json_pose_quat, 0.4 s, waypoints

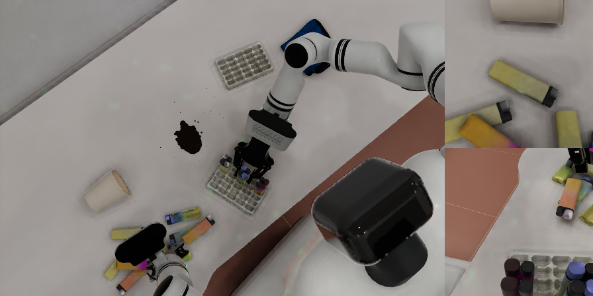R 262 -35 21, -16 62 -76, 97 25 0, 26. L 257 212 25, 33 -7 -94, -19 -98 0, 21. Camera 117 178 1203, 18 -18 -97, -70 -71 0
{"right": {"position": [0.262, -0.035, 0.021], "rotation": [0.272, -0.574, -0.743, -0.210], "gripper": 0.026}, "left": {"position": [0.257, 0.212, 0.025], "rotation": [0.018, 0.981, -0.093, 0.169], "gripper": 0.021}}

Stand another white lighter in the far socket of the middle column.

{"right": {"position": [0.262, -0.034, 0.021]}, "left": {"position": [0.254, 0.212, 0.031], "rotation": [0.017, 0.982, -0.092, 0.163], "gripper": 0.000}}
